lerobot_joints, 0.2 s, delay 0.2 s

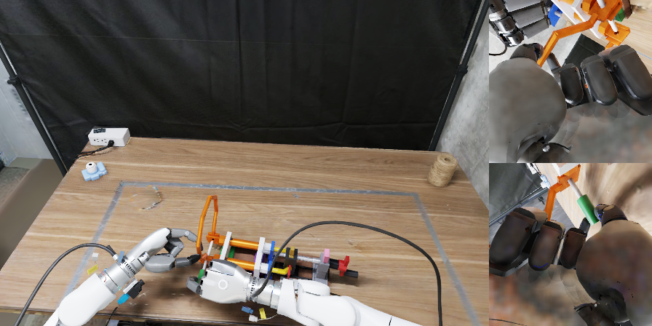R joints -38 -40 -65 -107 -98 6 -18, 361 169 57, 67 42 -61, -8 -78 -63, 13, tips -67 -152 227, -67 -172 228, -31 -138 134, -12 -143 127, 7 -146 125. L joints 72 37 5 -81 -13 -56 -23, 384 166 153, -8 -96 -28, 99 -11 8, 8, tips -47 161 216, -48 179 217, -18 147 127, 0 152 117, 17 159 112. Camera -65 50 836, 75 2 -66, 4 -100 1
{"right_j1.pos": -38.0, "right_j2.pos": -40.3, "right_j3.pos": -65.4, "right_j4.pos": -106.7, "right_j5.pos": -98.2, "right_j6.pos": 5.6, "right_j7.pos": -17.8, "right_grip.pos": 14, "right_thumb_x.pos": -67.3, "right_thumb_y.pos": -151.5, "right_thumb_z.pos": 227.4, "right_index_x.pos": -66.5, "right_index_y.pos": -172.2, "right_index_z.pos": 228.0, "right_middle_x.pos": -30.7, "right_middle_y.pos": -137.7, "right_middle_z.pos": 134.5, "right_ring_x.pos": -12.2, "right_ring_y.pos": -142.5, "right_ring_z.pos": 127.0, "right_little_x.pos": 6.9, "right_little_y.pos": -145.6, "right_little_z.pos": 124.9, "left_j1.pos": 72.3, "left_j2.pos": 37.3, "left_j3.pos": 5.0, "left_j4.pos": -80.9, "left_j5.pos": -13.0, "left_j6.pos": -56.0, "left_j7.pos": -23.3, "left_grip.pos": 9, "left_thumb_x.pos": -47.0, "left_thumb_y.pos": 161.5, "left_thumb_z.pos": 215.9, "left_index_x.pos": -48.3, "left_index_y.pos": 178.7, "left_index_z.pos": 217.3, "left_middle_x.pos": -17.9, "left_middle_y.pos": 146.8, "left_middle_z.pos": 126.6, "left_ring_x.pos": -0.2, "left_ring_y.pos": 152.4, "left_ring_z.pos": 117.1, "left_little_x.pos": 17.2, "left_little_y.pos": 159.0, "left_little_z.pos": 111.9}

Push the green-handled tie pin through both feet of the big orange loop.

{"right_j1.pos": -36.6, "right_j2.pos": -39.8, "right_j3.pos": -64.9, "right_j4.pos": -104.9, "right_j5.pos": -97.3, "right_j6.pos": 6.5, "right_j7.pos": -19.0, "right_grip.pos": 0, "right_thumb_x.pos": -67.4, "right_thumb_y.pos": -151.3, "right_thumb_z.pos": 227.4, "right_index_x.pos": -66.8, "right_index_y.pos": -173.1, "right_index_z.pos": 228.3, "right_middle_x.pos": -30.7, "right_middle_y.pos": -137.7, "right_middle_z.pos": 134.5, "right_ring_x.pos": -12.2, "right_ring_y.pos": -142.5, "right_ring_z.pos": 127.0, "right_little_x.pos": 6.9, "right_little_y.pos": -145.6, "right_little_z.pos": 124.9, "left_j1.pos": 72.3, "left_j2.pos": 37.3, "left_j3.pos": 5.0, "left_j4.pos": -80.9, "left_j5.pos": -13.0, "left_j6.pos": -56.0, "left_j7.pos": -23.2, "left_grip.pos": 0, "left_thumb_x.pos": -47.2, "left_thumb_y.pos": 160.8, "left_thumb_z.pos": 216.3, "left_index_x.pos": -48.2, "left_index_y.pos": 178.7, "left_index_z.pos": 217.3, "left_middle_x.pos": -17.9, "left_middle_y.pos": 146.8, "left_middle_z.pos": 126.6, "left_ring_x.pos": -0.3, "left_ring_y.pos": 152.5, "left_ring_z.pos": 117.0, "left_little_x.pos": 17.2, "left_little_y.pos": 159.0, "left_little_z.pos": 111.9}
